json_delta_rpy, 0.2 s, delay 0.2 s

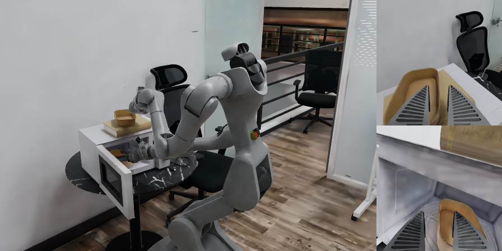R 552 -43 139, 95 -1 -32, 7 -97 24, 59. L 503 -151 377, 67 -59 -45, -71 -69 -14, 38. Base. Camera -710 1262 963, 49 -80 -34, -85 -53 0

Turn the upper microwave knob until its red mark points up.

{"right": {"position": {"x": -30.0, "y": -6.1, "z": 1.5}, "rotation": {"roll": 3.9, "pitch": -0.6, "yaw": -0.9}, "grip": 0.50}, "left": {"position": {"x": -3.0, "y": 23.2, "z": 0.6}, "rotation": {"roll": -0.7, "pitch": 0.0, "yaw": 1.2}, "grip": 0.33}}
